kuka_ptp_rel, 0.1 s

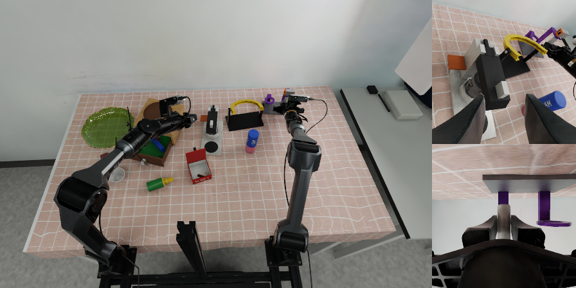R joints -15 143 -101 -22 -15 19, 653 -441 67, 91 -13 -40, 15 99 1, 20. L joints -24 99 -76 -60 20 29, 436 17 242, 62 -61 -49, -34 -77 53, 33. Camera -158 -44 950, 55 -3 -83, -6 -100 0

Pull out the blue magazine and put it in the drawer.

R: PTP_REL {A1 -0.01, A2 0.31, A3 -0.26, A4 0.06, A5 -0.07, A6 -0.07}
R: GRIP(8.0)
L: PTP_REL {A1 -0.07, A2 -0.04, A3 -0.28, A4 0.72, A5 -0.22, A6 -0.23}
L: GRIP(34.1)
